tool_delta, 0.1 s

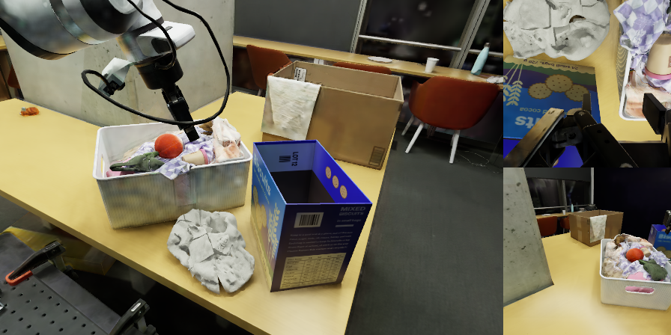R -113 269 586, 35 93 11, -35 2 94, 55. Camera 542, 4 51 86, 100 -7 0

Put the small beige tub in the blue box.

R511534496498501500501
